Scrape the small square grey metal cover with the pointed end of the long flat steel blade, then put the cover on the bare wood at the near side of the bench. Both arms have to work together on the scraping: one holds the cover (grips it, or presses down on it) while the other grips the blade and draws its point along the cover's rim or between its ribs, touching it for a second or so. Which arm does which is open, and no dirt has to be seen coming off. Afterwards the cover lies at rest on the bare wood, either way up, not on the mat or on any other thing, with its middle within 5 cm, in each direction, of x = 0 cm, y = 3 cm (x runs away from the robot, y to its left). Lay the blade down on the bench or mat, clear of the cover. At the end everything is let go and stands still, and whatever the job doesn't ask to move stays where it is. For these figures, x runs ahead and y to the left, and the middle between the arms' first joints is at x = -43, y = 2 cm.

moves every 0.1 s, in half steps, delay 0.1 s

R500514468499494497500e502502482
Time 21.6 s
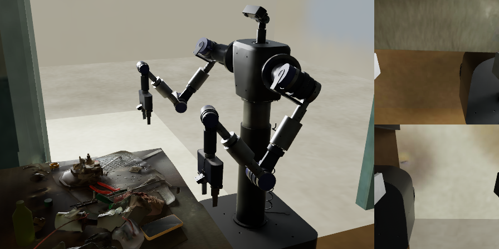C520 R439696801501600501465499594089e491681825 L519694573501600498466502594090e573681588

R498538385495478496500e507506432
R510566290495460496500e517506377
R535572222496446499500e527498342
R559558209497442503500e533484340
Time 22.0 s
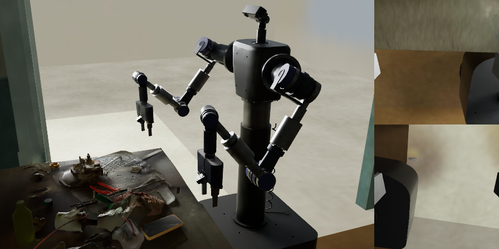C520 R444710762505600501441502581089e495681808 L519694573501600498466502594090e573681588

R565536252497448508500e532478365
R551516342499466508500e523482417
R516498436498488506500e507490467
R498494487
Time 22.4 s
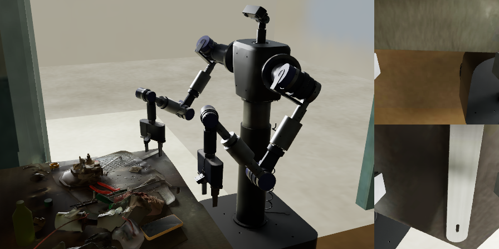C520 R455716727502600501422500562089e500678788 L519694573501600498466502594090e573681588

R492494497
R492494497
R494494498
R494494498
R496496499
R496498499
hold
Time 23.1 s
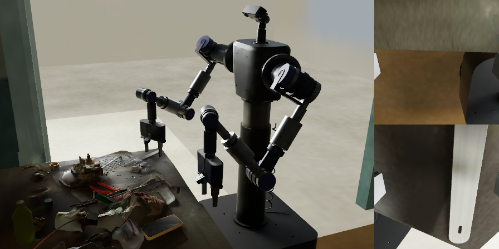C520 R454716727501600501422500563089e500678787 L519694573501600498466502594090e573681588

hold
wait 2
L487502508500502500500e495500502
L450510533501508503500e481496512
L403520572504516508500e463492527
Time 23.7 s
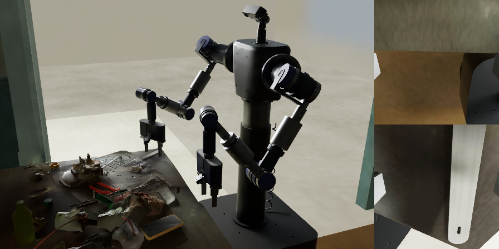C520 R454716727501600501422500563089e500678787 L515696576500600498469502595090e570680590

L366526610504522512500e446486540
L340528648504526514500e432478550
L332528679504528514500e422470560
L334524703503530516500e417462567
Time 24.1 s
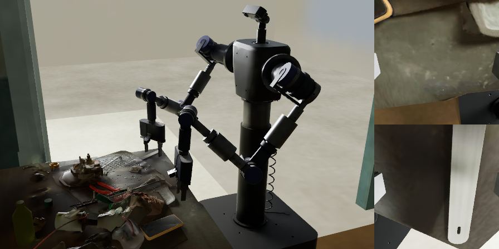C520 R454716727501600501422500563089e500678787 L482702606491600502487497599090e558676600

L346522717502530518500e418456571
L367520718500528517500e424450573
L386514710498526518500e430446573
L406508692498522518500e440446570
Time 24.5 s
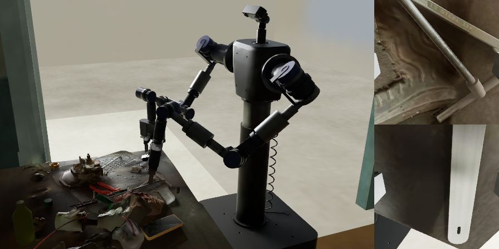C520 R454716727501600501422500563089e500678787 L452707652478597505508496600090e542666614

L423506660498518518500e453450562
L442504624497514516500e463458551
L459502587498510512500e476468538
L476500551499506508500e486480523
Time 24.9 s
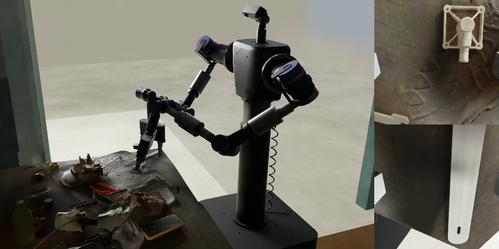C520 R454716727501600501422500563089e500678787 L439708680468594506519500598090e534658625

L492498518e495492509
hold
hold
hold
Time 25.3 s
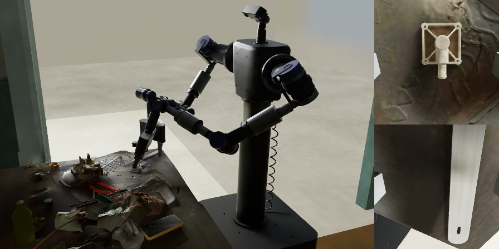C520 R454716727501600501422500563089e499678787 L438708682466594507520500598090e532656627

hold
R495500502500500500492 L492502504
R490500505500500500492 L484502509
R493500502 L488498509
R493500502500498500491 L492502506500500500492e484480492
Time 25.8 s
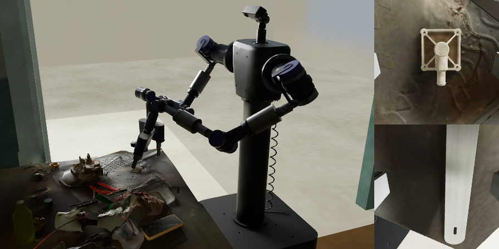C520 R453715728501600501423500563082e499678787 L436708683466594507520500598090e531654628

R490500503500498500491 L489508507500500500492e482478490
R492500504 L490506505
R493500502500500500491 L494508500498500499494
R493500502500500500491 L497512501500500500494
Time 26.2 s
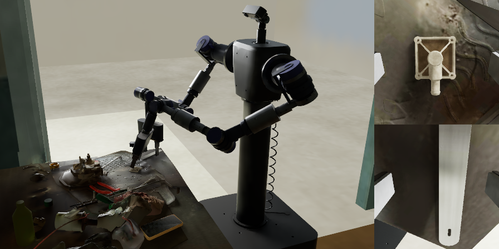C520 R451715728501600501422500563069e498677788 L434710684466594506520501598080e529652627

R493500502 L499512502
R495500502 L499510502e490488486
R495500502500500500491 L498510499500500500495e489484483
R495502502500500500491 L498508495498500499495
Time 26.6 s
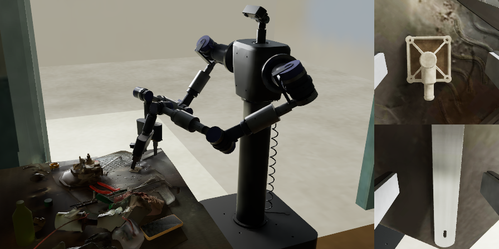C520 R450716729501600501422500563061e497677788 L434712686466594507521500598076e528651627

R496502501 L500506500
L500508500
R497500501 L500508500
R497502501 L500506500e494492487
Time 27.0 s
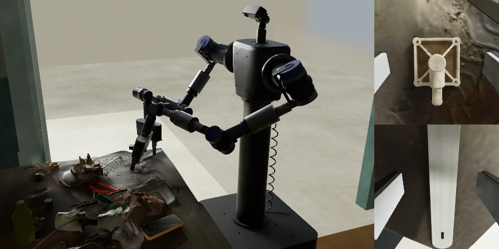C520 R449716729501600501422500563059e497677788 L433713685466594506520501598075e528650625

Le491488484
R500502500500500500491 L501504498500500500495
R499502502500500500491 L498504499500500500495
R500502500 L500506500
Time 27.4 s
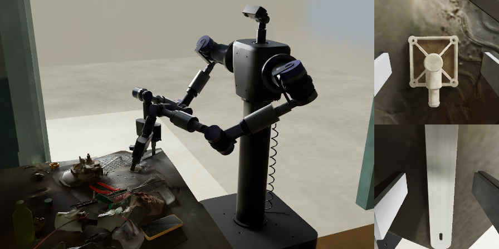C520 R449716729501600501422500563051e497677788 L434714685467594507520500598071e527649624

R500504500 L500504500
R497504501 L500504500
R500504500 L500504500e494490487
L500506500e492490487
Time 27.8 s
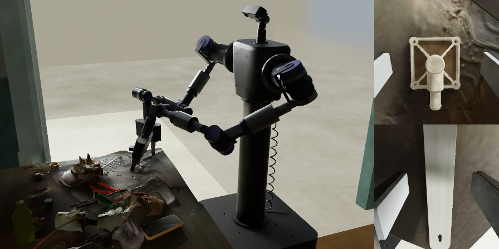C520 R448716729500600500422500563050e497677788 L434716686467594507521500598071e527649624

R500502500 L501504498
R498504499 L500504500
L500506500
hold
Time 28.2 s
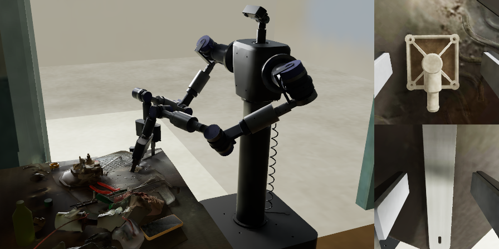C520 R448717729500600500422500563050e497677788 L434716685467594507521500598071e526648623

hold
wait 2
R501504503 L499502497500500500495
R503506503500498500500 L499504497500500500495
R501506503500498500490 L499504497500500500492
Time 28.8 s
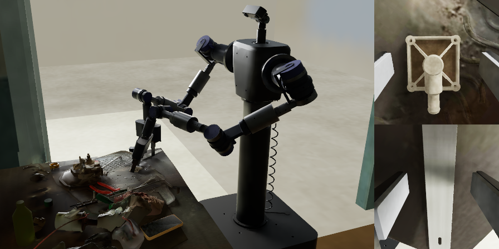C520 R448718729501600501422500563050e497677789 L433716685466594507520500598067e526648623

R500504500500500500490 L501504498500500500493
R500502500500500500460 L500502500500500500460
R500500500500500500460 L500502500500500500460e496494492
R500500500500500500475 L500500500500500500460e496494492
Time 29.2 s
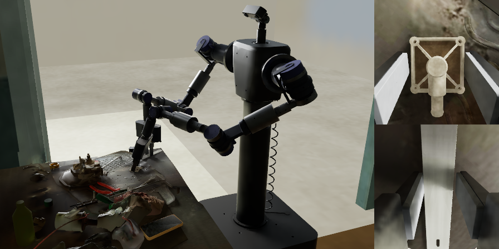C520 R448718729501600500422500562025e497678789 L433717685466594507520500598043e526648623

R500500500500500500475 L499500497500500500460
R500500500500500500475 L501500498500500500460
hold
R499488502502498501490 L500496500
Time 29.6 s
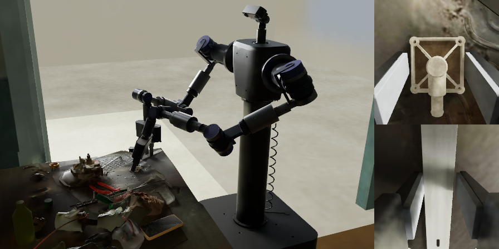C520 R448718729501600500422500562025e497677789 L433717685466594507520500598043e525647622

R499476502 L500492500
R499472504504490499490 L500492500500512500490
R498474506508482496490 L502492501500522500490
R496472505508482496490 L505494498500522500490
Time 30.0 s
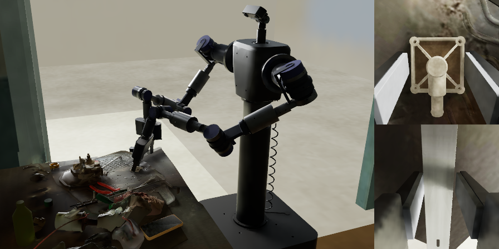C520 R448713730501600504417499556025e494675787 L434716685468594509528500596043e525647620

R496472505508482496490 L507494498500524500490
R495474507510482497490 L509494499500524500490e496492469
R495472507509482499490 L511496500500524500490e495492471
R496472505507482498490 L510496497500524500490
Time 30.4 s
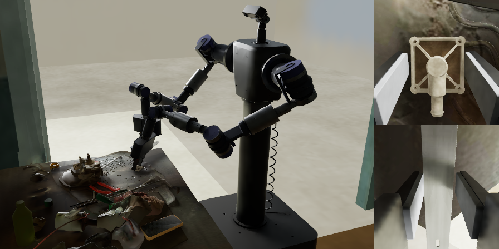C520 R448707732503599511410498544025e488671785 L436715685470594515546500589043e525646616

R496474505508482496490 L510496497500524500490
R495472507510482497490 L511496500500524500490
R495474507510482497490 L511496500500522500490
R497484503504490499490 L504496499502512501490
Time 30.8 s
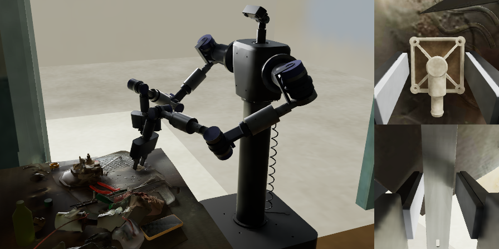C520 R447702733503598518405498531025e483668783 L438715685473594520562501579043e525646612

R497484503504490499490 L511492500502514501490
R498476506508482496490 L522488499500522500490
R496472505508480496490 L522486497500524500490
R495474507508482496490 L522486497500524500490
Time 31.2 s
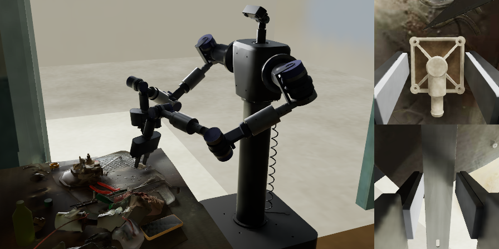C520 R446697734503597522402498519025e480664782 L442712685476594525572500569043e525645608

R497472508510482497490 L522486497501524498490
R498472506509482499490 L522484499501524498490
R497472503509482499490 L522484499500524500490
R497472503508482496490 L522486497500524500490
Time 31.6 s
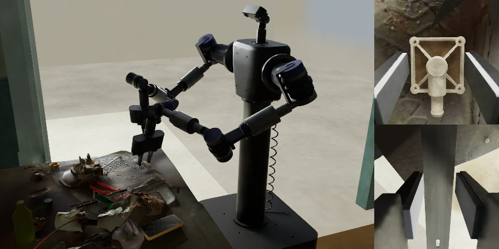C520 R446692735501596529400499505025e476660780 L446709685482594529584500554043e525645605

R497484501505490498490 L513492498500512500490
R500496500 L503496499
hold
hold
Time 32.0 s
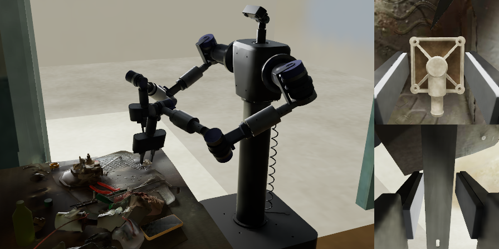C520 R445689735500595532400500501025e474658779 L448708685483594530587500549043e525644603

hold
R498506495
R498512489
R498514487
R498514487
R498516495
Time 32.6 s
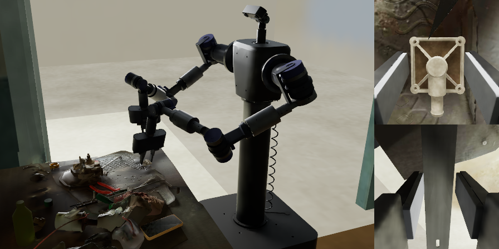C520 R445692733501595532400501501025e475658778 L448708685483594530587500549043e525644603

R499518502
R503510503
R505506504
R505504504e513510498
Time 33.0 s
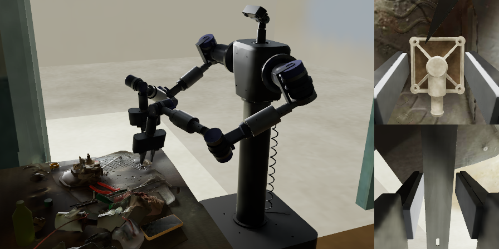C520 R445695733500595531400500501025e476659778 L448708685483594530587500549043e525644603

R507502505e516510497
R509502505
R509504505
R507504505
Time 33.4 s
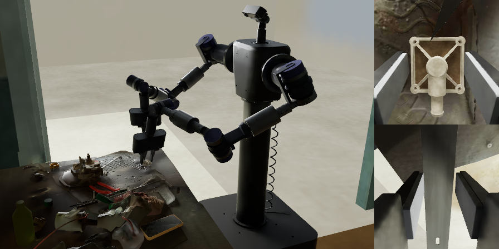C520 R446695735500595532400500501025e478661779 L448708685483594530587500549043e525644603

R507502505
R507502505
R507504505
R507504505
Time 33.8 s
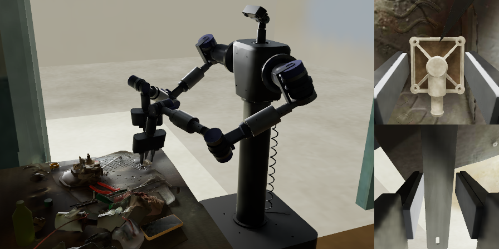C520 R448696735500595532400500501025e479662779 L448708685483594530587500549043e525644603

R507502505
R507502505
R507504505
R499504502
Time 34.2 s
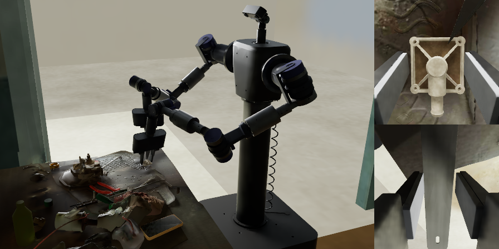C520 R450696736500595532400500501025e480663780 L448708685483594530587500549043e525644603

R492502497
R491502495
R491502495e507500492
R491502495
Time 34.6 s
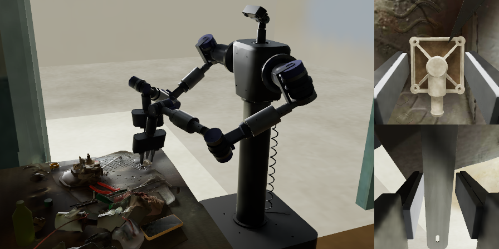C520 R448697736500595532400500501025e480663780 L448708685483594530587500549043e525644603

R493502495
R491502495
R491504495
R491502497
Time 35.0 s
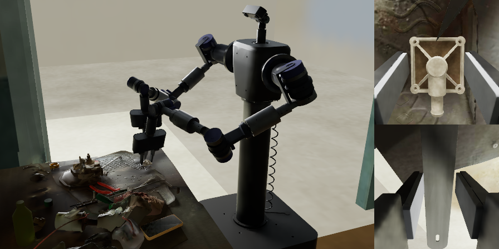C520 R446698735501595532400501500025e480662779 L448708685483594530587500549043e525644603

R491502497
R494494504
R499484515
R502482520
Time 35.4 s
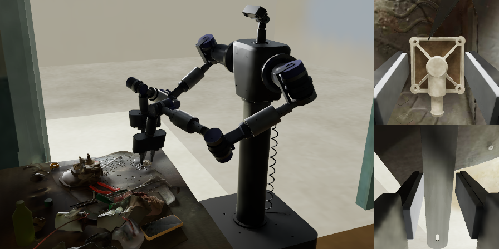C520 R445696736501595532400500501025e479662779 L448708685483594530587500549043e525644603

R499482521
R499488510
hold
hold
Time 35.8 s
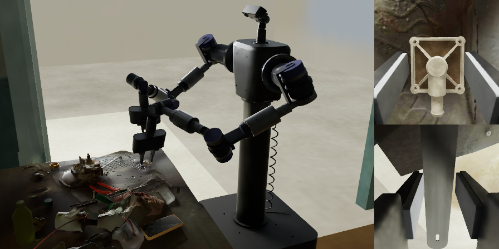C520 R445694738500595532400500501025e478662780 L448708685483594530587500549043e525644603

hold
R501508496496508501490 L512500502
R504514489493516502490 L524500504
R505518487495518502490 L526502505
R505518487495518502490 L527502503
